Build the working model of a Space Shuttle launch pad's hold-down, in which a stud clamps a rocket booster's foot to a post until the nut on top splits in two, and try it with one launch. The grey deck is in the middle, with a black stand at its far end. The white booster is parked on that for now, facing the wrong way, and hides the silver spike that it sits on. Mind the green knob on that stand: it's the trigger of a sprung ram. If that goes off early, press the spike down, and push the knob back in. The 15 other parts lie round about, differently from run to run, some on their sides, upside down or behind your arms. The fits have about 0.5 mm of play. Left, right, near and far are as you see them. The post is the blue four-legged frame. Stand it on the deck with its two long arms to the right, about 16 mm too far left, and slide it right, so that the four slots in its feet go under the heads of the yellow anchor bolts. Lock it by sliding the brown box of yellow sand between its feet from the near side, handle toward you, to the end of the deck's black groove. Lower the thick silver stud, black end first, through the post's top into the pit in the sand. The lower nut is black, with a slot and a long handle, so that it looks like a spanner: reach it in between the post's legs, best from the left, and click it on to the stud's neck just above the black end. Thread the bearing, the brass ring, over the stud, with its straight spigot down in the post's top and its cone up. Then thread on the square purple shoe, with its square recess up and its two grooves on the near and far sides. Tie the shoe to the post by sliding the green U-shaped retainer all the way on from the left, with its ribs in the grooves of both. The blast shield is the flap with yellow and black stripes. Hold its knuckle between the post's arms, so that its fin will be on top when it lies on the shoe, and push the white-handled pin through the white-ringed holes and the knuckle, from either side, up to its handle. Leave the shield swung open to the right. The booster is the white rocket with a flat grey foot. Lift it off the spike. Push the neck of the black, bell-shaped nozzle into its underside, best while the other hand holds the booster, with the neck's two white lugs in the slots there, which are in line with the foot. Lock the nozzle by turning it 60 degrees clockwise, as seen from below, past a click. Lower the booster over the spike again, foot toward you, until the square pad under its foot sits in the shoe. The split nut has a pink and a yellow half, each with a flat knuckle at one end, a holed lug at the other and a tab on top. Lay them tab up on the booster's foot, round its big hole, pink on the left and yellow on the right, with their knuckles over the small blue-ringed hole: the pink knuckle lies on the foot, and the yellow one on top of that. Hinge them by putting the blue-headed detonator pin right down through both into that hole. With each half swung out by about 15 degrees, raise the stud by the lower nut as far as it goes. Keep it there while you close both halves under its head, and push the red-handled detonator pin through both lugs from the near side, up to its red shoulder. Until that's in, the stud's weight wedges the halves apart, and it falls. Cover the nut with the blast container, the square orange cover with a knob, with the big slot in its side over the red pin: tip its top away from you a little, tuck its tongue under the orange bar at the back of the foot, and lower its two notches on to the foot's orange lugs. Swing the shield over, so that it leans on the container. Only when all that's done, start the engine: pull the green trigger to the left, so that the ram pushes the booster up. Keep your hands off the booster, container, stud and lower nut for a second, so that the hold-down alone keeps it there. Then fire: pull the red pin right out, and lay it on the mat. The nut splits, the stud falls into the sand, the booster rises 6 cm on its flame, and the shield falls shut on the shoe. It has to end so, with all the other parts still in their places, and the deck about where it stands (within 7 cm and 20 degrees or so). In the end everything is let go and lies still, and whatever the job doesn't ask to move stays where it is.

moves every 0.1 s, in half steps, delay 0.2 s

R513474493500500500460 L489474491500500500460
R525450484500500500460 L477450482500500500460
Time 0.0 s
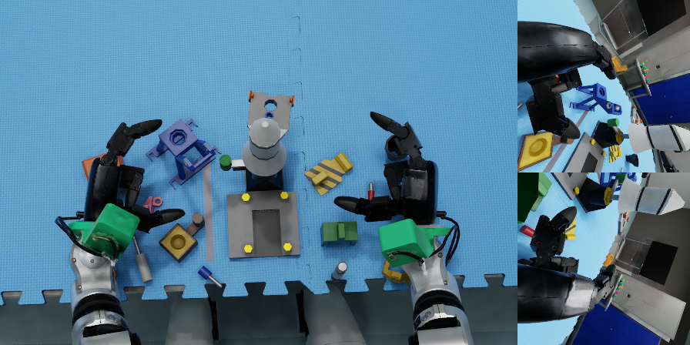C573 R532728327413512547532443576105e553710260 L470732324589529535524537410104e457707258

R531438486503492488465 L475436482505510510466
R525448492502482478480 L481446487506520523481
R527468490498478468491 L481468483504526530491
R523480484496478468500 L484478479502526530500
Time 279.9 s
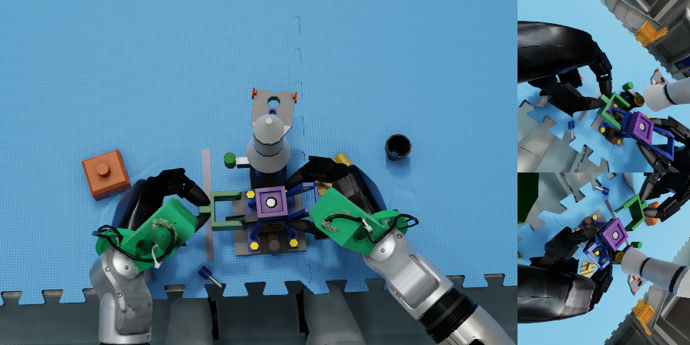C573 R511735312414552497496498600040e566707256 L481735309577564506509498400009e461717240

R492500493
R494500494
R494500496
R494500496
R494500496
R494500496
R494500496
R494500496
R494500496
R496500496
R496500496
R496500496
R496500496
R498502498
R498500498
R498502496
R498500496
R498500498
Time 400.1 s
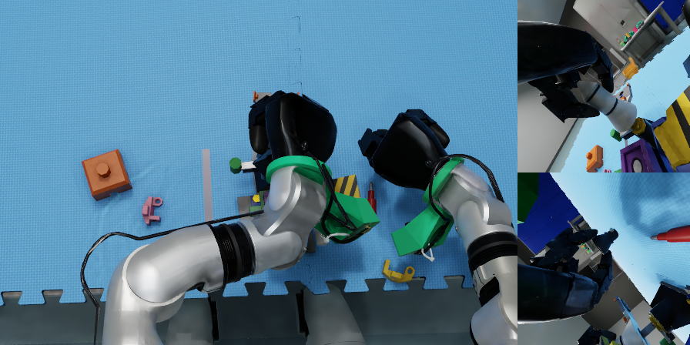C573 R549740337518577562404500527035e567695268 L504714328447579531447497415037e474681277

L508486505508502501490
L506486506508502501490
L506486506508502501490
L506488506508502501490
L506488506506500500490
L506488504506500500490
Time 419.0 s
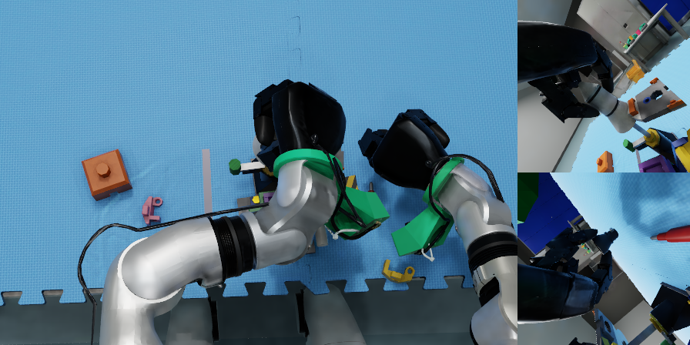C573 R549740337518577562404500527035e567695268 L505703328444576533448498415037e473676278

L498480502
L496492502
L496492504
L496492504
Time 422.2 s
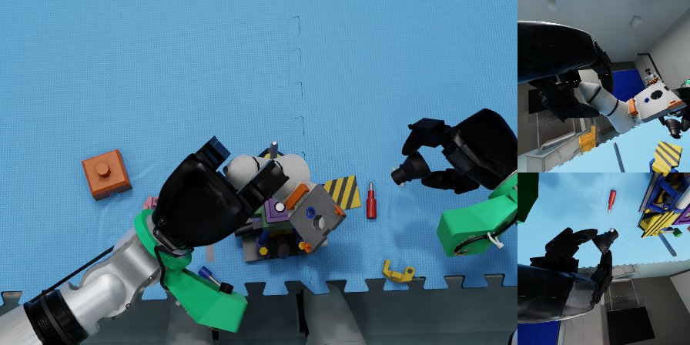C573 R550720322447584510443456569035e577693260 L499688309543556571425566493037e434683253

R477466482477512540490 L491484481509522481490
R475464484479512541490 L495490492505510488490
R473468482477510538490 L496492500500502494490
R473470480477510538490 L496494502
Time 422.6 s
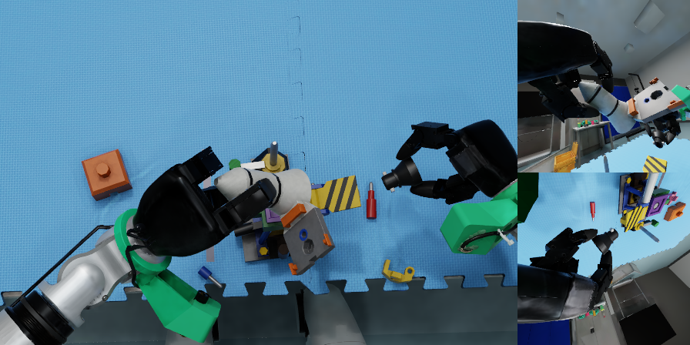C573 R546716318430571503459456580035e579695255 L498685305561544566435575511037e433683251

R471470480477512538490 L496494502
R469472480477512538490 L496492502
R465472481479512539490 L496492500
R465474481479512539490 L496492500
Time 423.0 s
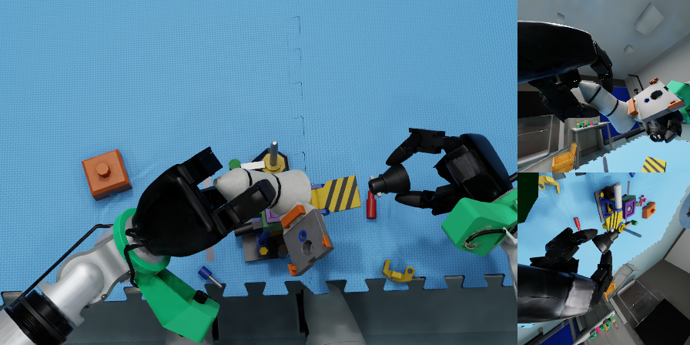C573 R542712315416554499474461588035e580697250 L498686304562543565435575512037e433683251

R461476479477512538490 L498494500
R459476479477510538490 L498494500
R455478479477510538490 L498496500
R453480478477510538490 L498496500
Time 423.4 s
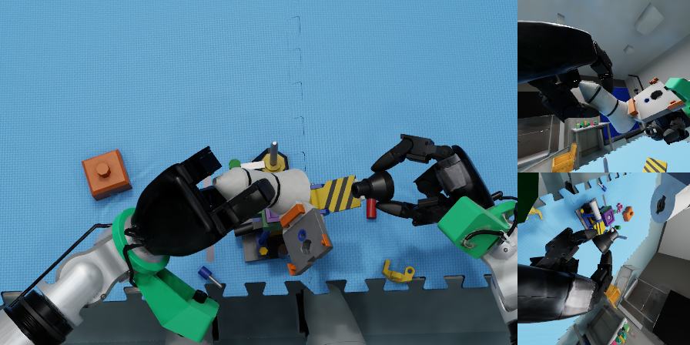C573 R535709311406534499489470595035e580699246 L498685305562543566435575512037e433683251

R451484478480510533490 L498496500
R453488480482508529490 L498496500
R461492481484506521490 L498496500
R473498486489502515490 L498496500
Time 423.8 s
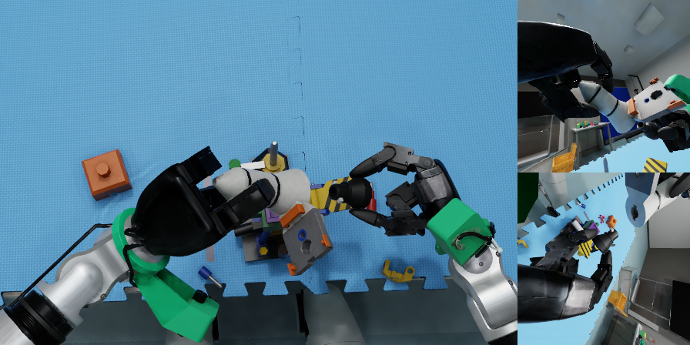C573 R528706309401513503501482598035e578702243 L498685305562543566435575512037e432683251

R479496488493500508490
R481494491498500506490
R479492490498500506490
R479492492
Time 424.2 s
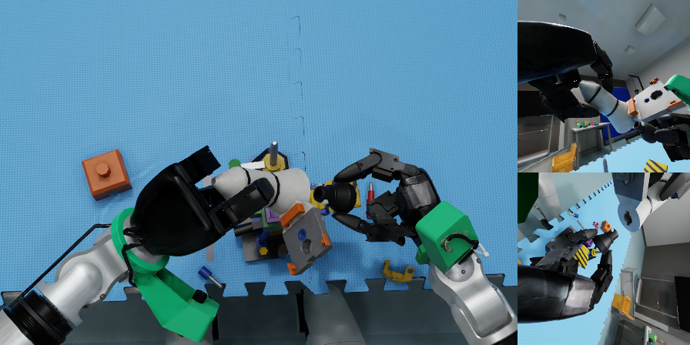C573 R523706307400505505505488599035e576704243 L498685305563542565436576512037e432683251

R479492492498500504490
R481490493498500504490
R482492493
R486494493
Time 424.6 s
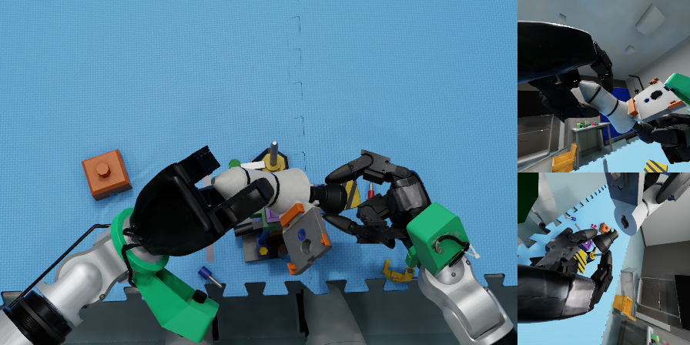C573 R520705307400503507506490599035e575705243 L498685305563542565436576512037e432683251

R492496493
R494496494
R494496496
R496496496
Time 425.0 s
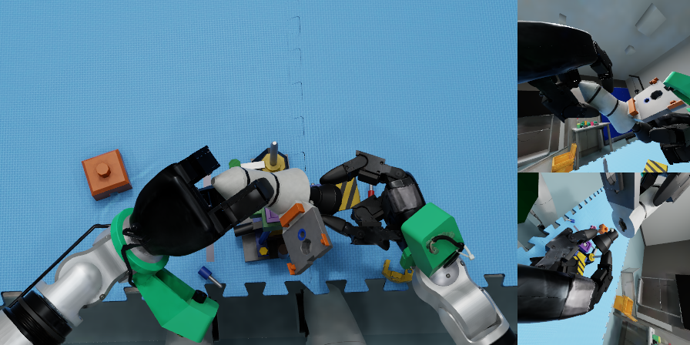C573 R519704306400502507507491599035e575705243 L498685305563542565436576512037e432683251

R496496496
R496498496
R496498496
R496498496
R496498496
R496498496
R496498496
R498498496
R498498498
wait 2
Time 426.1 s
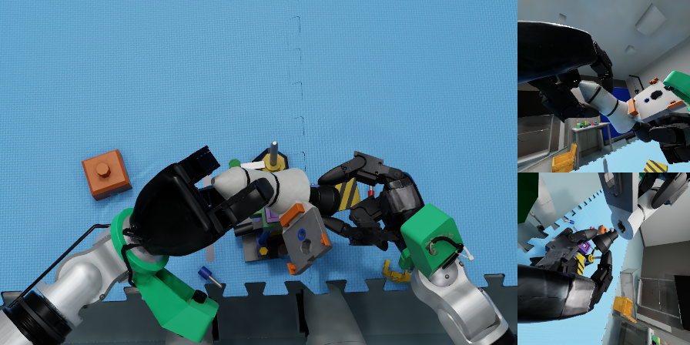C573 R518704306400501506506491599035e574706243 L498685305563542565436576512037e432683251

hold
R496498500500498500490
R492494501500496500490
R490492501498494500490
R490490501498494500490
R492494499
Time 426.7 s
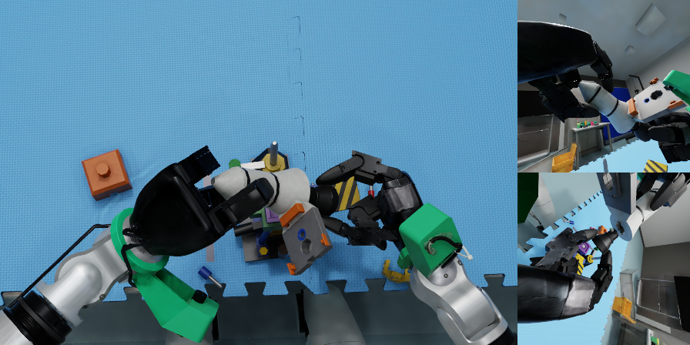C573 R518703306400502505505490599035e574706243 L498685305563542565436576512037e432683251

R496498500
hold
hold
hold
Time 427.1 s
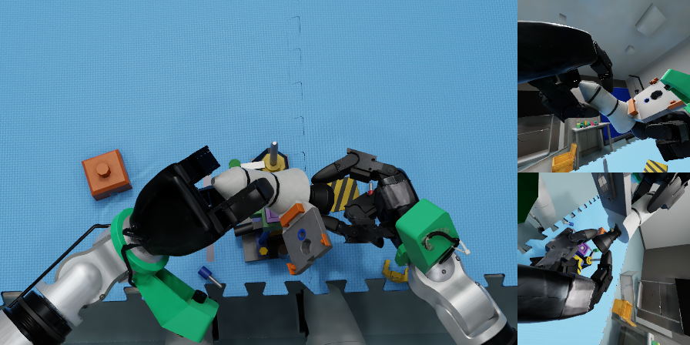C573 R516702306400502503503491600035e574705245 L498685305563542565436576512037e432683251

R498496500
R498496500
R496496500
R496496502
R496496502
R496496500
R494494500
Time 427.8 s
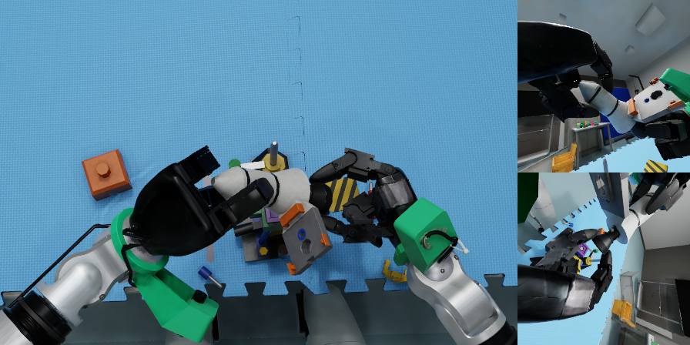C573 R516702306400502503502491600035e574705246 L498685305563542565436576512037e432683251

R494494500
R494494500
R494496500
R494494500
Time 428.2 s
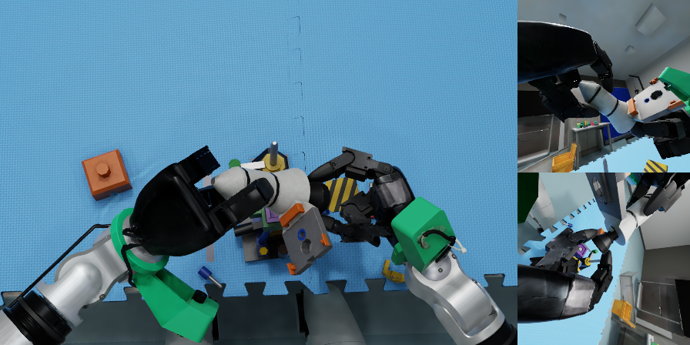C573 R515701306400502503502491600035e574705246 L498685305563542565436576512037e432683251

R494494500
R496496500
hold
hold
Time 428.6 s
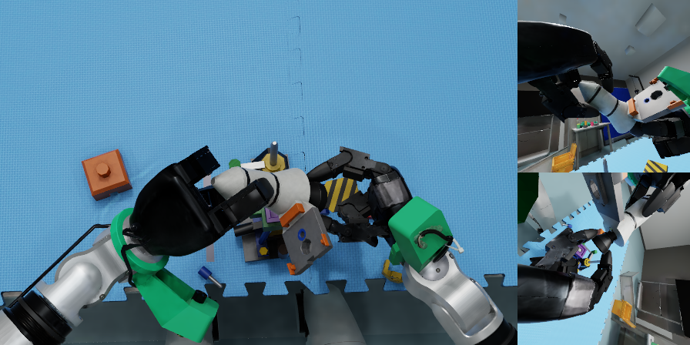C573 R514700306400502503502491600035e574705247 L498685305563542565436576512037e432683251

hold
R496496500
R494494500
R494492500
R492492499
R492492499502502500490
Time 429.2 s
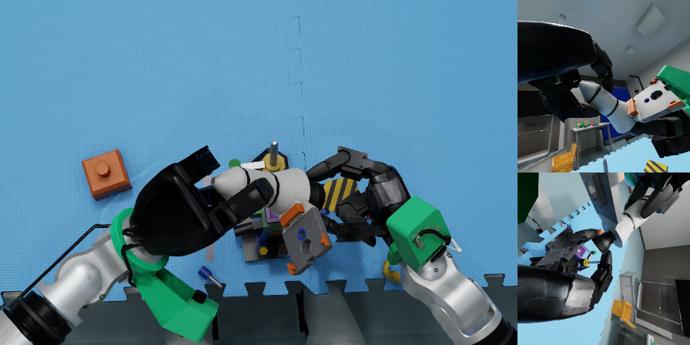C573 R514700306400502503502491600035e573705247 L498685305563542565436576512037e432683251

R492492499
R496494500
R496496500
R498496500
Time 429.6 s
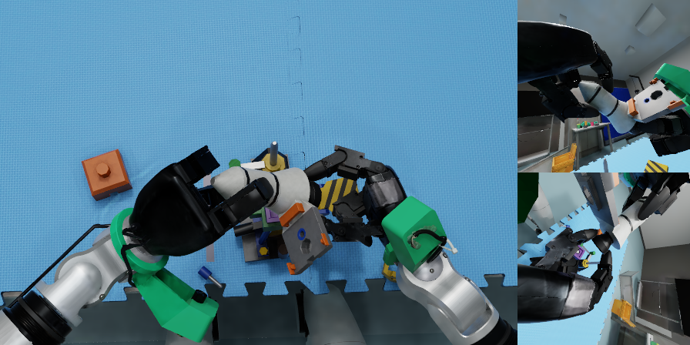C573 R513699306400502504503491600035e573705248 L497684305563542566436576512037e432683251

R498496500
R498496500
R498496500
R498496500
R498496500
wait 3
R498498500494492500490
R498498500488486499490
R498496500482480501490
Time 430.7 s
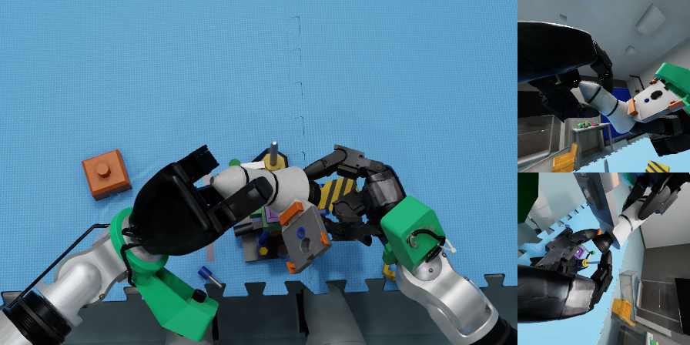C573 R512699306400503504504491600035e573705248 L497684305562542566436576512037e432683251

R500496500480480501490
R500498498480480501490
R500496498482482501490
R500498498480484502490
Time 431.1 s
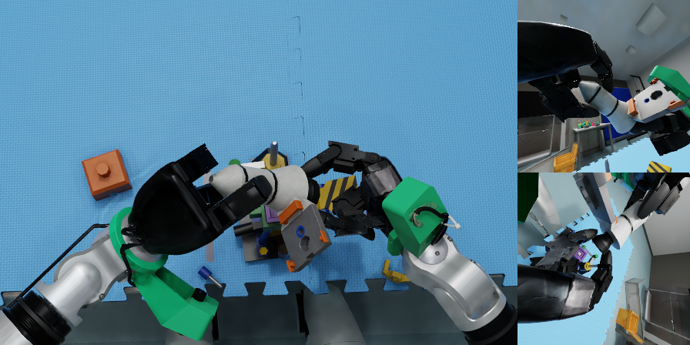C573 R512699306400504493493501600035e574703252 L497684305562542566436576511037e432683251

R500498498480484501490
R500496498480484501490
R500496498480482501490
R500498498480484502490
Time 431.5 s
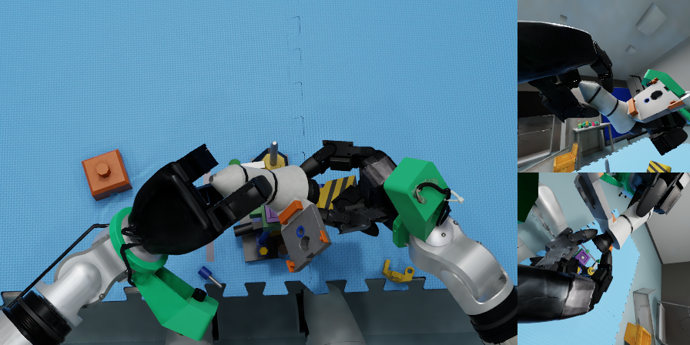C573 R512699306401504484484512598035e575700256 L497684305562542566436576511037e432683251

R500498498478484502490
R500496498478484500490
R500496498478484500490
R500496498480484502490
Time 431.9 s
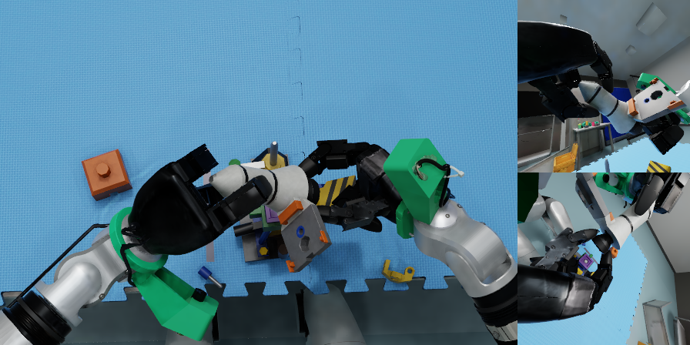C573 R512699306403502474475523594035e574697259 L497684305562542566436576511037e432683251

R500496498480484502490
R500496498480484501490
R500494498480484501490
R500496498478484502490
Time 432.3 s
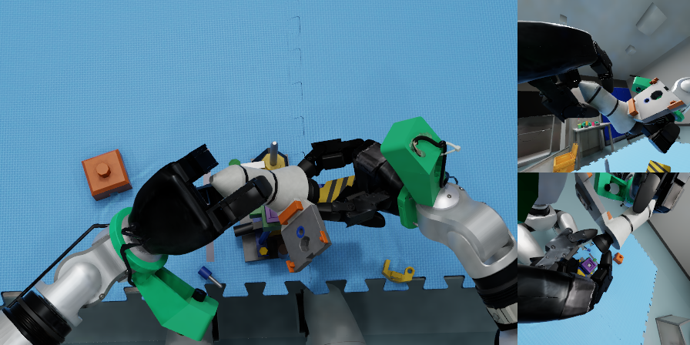C573 R512699306406499465467534588035e574694263 L497684305562542566436576511037e432683251

R500496500478484502490
R500496500478484502490
R500496500480484501490
R500496500480484501490
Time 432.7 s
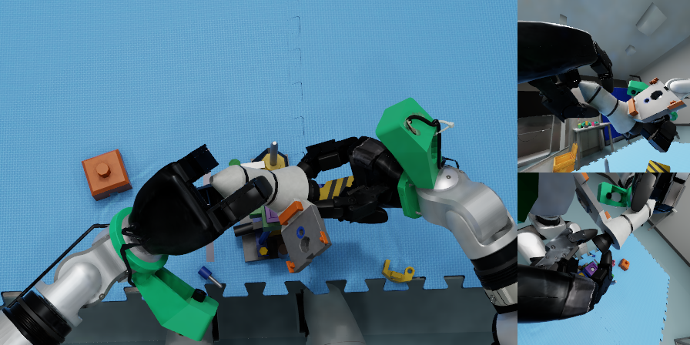C573 R512700305410495457459544580035e572691267 L497684305562542566436576511037e432683251

R500494500480486501490
R500494500480486502490
R500496502480486501490
R500494502480484502490
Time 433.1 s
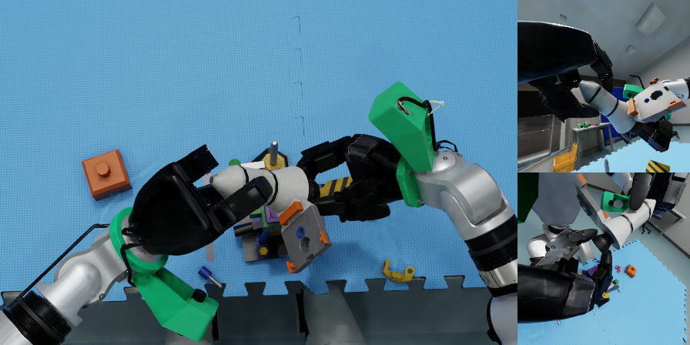C573 R512700305414491449453553570035e570688271 L497685305562542566436576511037e432683251

R500494502480486501490
R500496502480486501490
R500496502480486501490
R500496502478486500490
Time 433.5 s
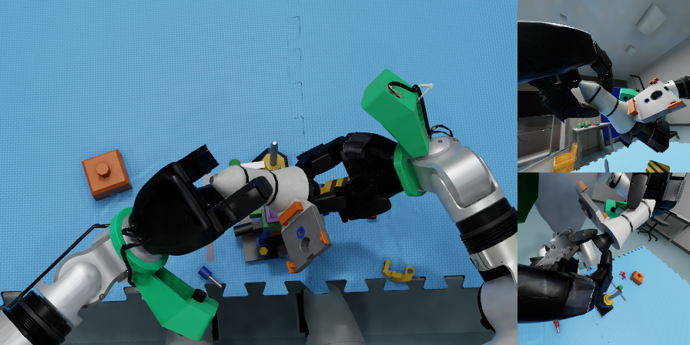C573 R512700305419485443447561559035e567685274 L497685305562542566436576511037e432683251

R502496502478486500490
R502496502484492501490
R502496502492498501490
R502492502
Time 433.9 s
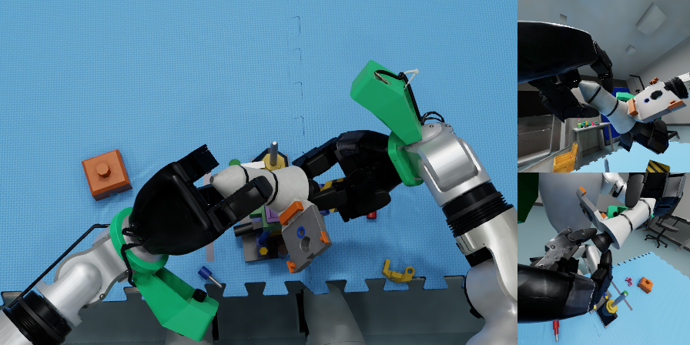C573 R511700305424480438443568547036e563682277 L497685305562542566436576511037e432683251

R502492502
R502492502
R502492502
R500492502
R500492502
R500492504
R502492504
R502494504
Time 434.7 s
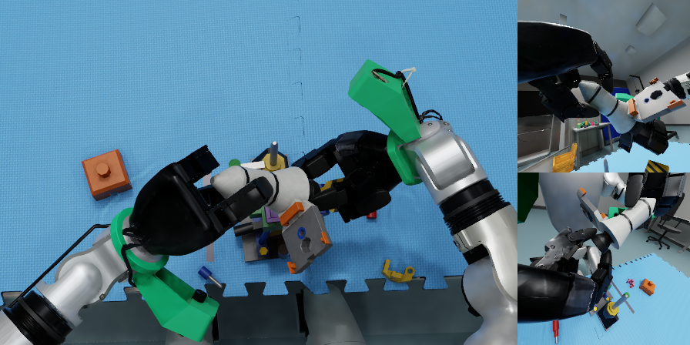C573 R512700305425479437443568545036e562682278 L497685305562542566436576511037e432683251

R502492504
R502492504
R504498502
R508502503500502502490
R512506503
R510504503
R510502505
R508502505
R508502505
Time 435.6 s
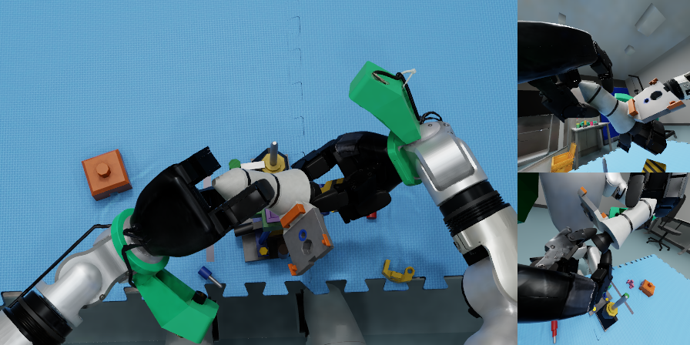C573 R512700304426478436441567545036e562682278 L498685304563543565436576512037e432683251

R508502507
R508502507
R510502507
R508502505
R508502505
R508502505
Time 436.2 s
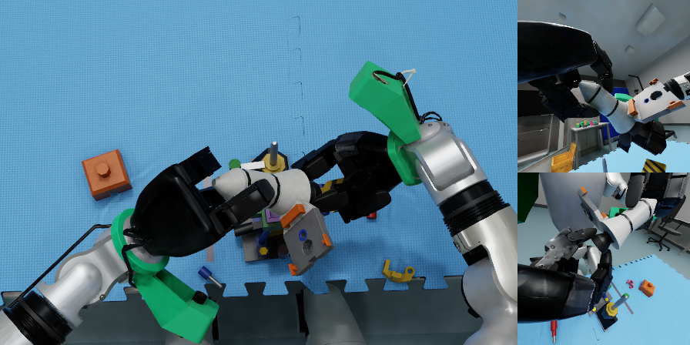C573 R512700304426478436441567545036e562683278 L498685304563543565436576512037e432683251

R508502507
R508502507
R508502505
R508502505
R508502505
R504500502496498494490
R502498500495492490490
R502500500495494492490
R504502500494498496490
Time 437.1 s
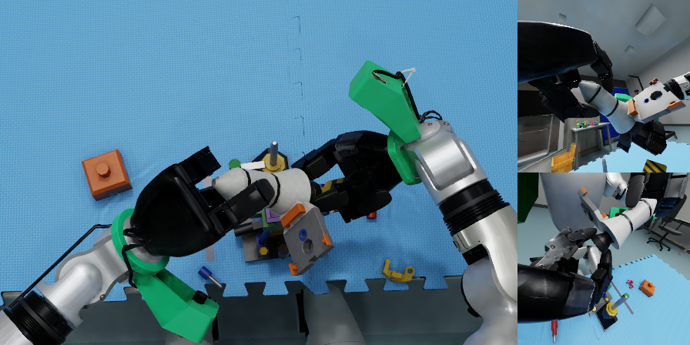C573 R512700304427479435441568545036e562682278 L498685304563542565437576512037e432683251

hold
hold
hold
hold
